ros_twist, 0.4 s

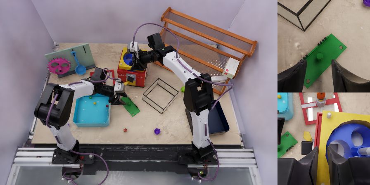R 438 25 173, 8 86 -51, 100 -6 6, 16. L 292 61 74, -8 -90 -43, -100 9 -1, 45. Camera -155 3 963, 48 -2 -88, 0 -100 2

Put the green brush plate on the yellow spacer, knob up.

right_twist: {linear: {x: -0.003, y: -0.003, z: -0.002}, angular: {x: 0.00, y: 0.01, z: 0.00}}
right_gripper: {position: 0.031}
left_twist: {linear: {x: 0.000, y: 0.000, z: 0.000}, angular: {x: 0.00, y: 0.00, z: 0.00}}
left_gripper: {position: 0.045}
